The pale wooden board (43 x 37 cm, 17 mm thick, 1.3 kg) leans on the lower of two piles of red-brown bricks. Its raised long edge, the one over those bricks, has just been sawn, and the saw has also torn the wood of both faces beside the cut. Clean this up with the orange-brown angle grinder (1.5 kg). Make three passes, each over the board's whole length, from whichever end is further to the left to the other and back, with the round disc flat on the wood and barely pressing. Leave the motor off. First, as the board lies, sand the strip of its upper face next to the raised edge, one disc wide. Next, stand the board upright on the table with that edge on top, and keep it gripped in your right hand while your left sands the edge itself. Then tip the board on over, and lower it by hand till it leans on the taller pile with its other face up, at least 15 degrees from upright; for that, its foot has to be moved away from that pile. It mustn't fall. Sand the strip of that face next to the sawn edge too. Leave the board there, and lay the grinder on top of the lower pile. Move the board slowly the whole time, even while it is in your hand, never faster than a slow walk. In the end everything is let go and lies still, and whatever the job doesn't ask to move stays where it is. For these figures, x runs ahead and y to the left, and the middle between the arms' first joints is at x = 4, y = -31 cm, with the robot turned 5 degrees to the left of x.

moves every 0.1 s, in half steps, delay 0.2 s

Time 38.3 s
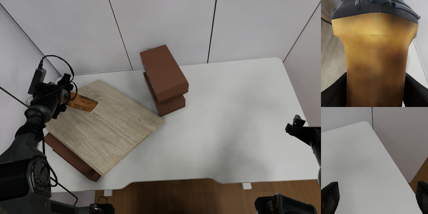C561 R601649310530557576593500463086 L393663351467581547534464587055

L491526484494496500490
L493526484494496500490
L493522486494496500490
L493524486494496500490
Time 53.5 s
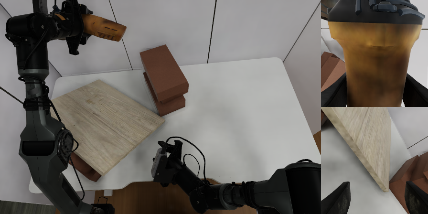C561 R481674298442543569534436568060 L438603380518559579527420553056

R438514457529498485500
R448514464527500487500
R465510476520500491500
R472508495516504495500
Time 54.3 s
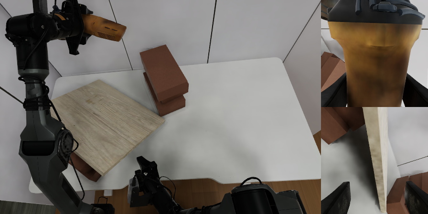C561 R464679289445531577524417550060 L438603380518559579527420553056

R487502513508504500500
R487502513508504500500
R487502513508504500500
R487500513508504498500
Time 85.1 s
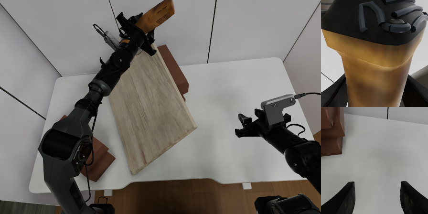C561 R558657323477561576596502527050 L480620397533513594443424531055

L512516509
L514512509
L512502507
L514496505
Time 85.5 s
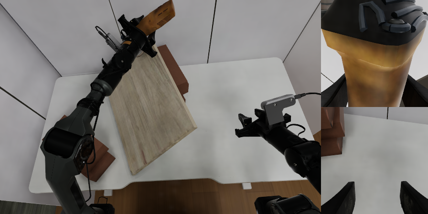C561 R558657323477561576596502527050 L481624398533516593443425533055

L514490505506498496490
L514488505506498496490
L514488505508498496490
L512490505506498498490
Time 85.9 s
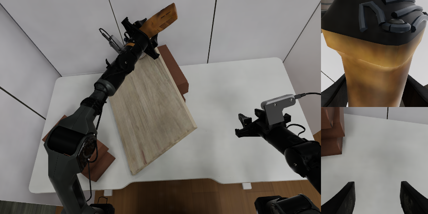C561 R558657323477561576596502527050 L483627399533517593443425534055

L510492502
L500500500500500500490
hold
hold
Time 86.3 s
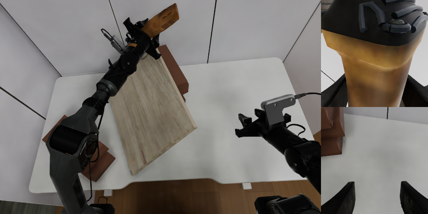C561 R558657323477561576596502527050 L484628399533517593443425534055

hold
L515496487502500498490
L529490471504500496490
L539496446
L548500424502502498490
L545500430
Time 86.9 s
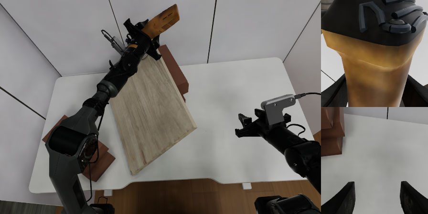C561 R558657323477561576596502527050 L484628397532516593443424533055

L545504426500506500490
L544510422
L544516416500504500490
L546518414500506500490
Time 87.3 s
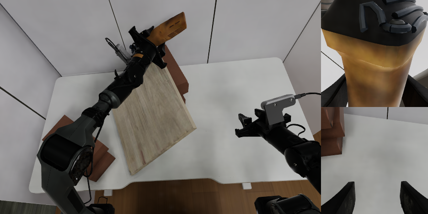C561 R558657323477561576596502527050 L489627386533515593444423532055

L548520412500506502490
L548522412500506502490
L548524410500508502490
L548526410500508504490
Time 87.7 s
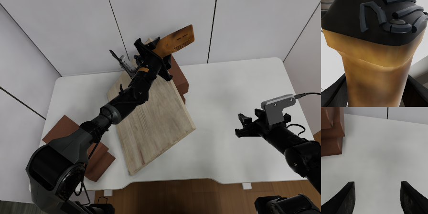C561 R558657323477561576596502527050 L494627373535514593445423532055

L548528410500510506490
L539526438498508506490
L539530436498508506490
L541532430500508508490
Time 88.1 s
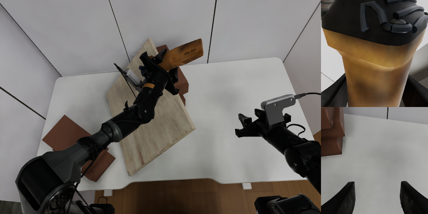C561 R558657323477561576596502527050 L500627360537512592446422532055

L548534416502508508490
L541534436500508510490
L543534434500510510490
L545536426500512510490
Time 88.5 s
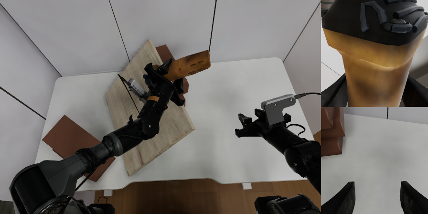C561 R558657323477561576596502527050 L504627349538510592446422531055

L550536412502512510490
L545534432502512510490
L547534430501512512490
L548536424503512512490
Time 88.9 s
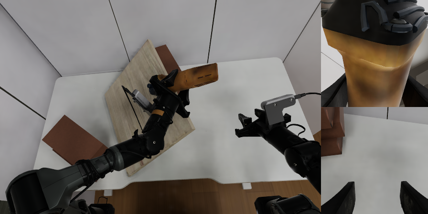C561 R558657323477561576596502527050 L508627339540509591447421531055

L552538412503514512490
L547538430503514514490
L549538428503514514490
L552542424505514516490
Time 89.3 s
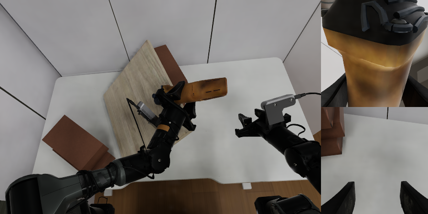C561 R558657323477561576596502527050 L512628328542508590448420531055

L554544410507516516490
L549542428507516516490
L549540426507516516490
L550538422509514514490
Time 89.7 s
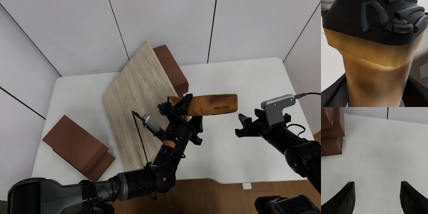C561 R558657323477561576596502527050 L516628318545507589451419531056

L554536414511516515490
L550532416511516515490
L546530422513516513490
L525526469512510511490
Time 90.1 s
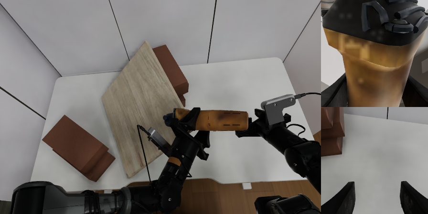C561 R558657323477561576596502527050 L520628307547505588452418531056

L507522512510506510490
L496522550506502510490
L489522572506500510490
L491522566506500510490
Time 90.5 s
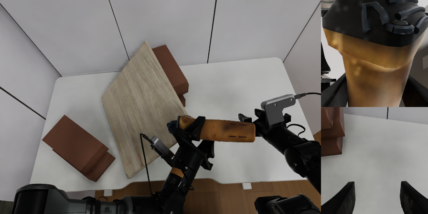C561 R558657323477561576596502527050 L522628303549504587451419532056

L495524564505502512490
L497526566503504514490
L499526570503508514490
L508522546505510514490
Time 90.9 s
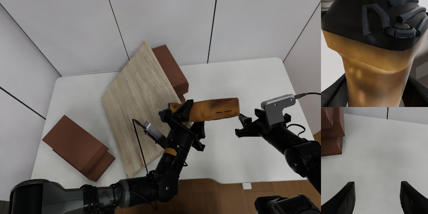C561 R558657323477561576596502527050 L516629316543506590446421531055

L504520550503506512490
L495522562501504512490
L493520572501504512490
L499522554503504512490
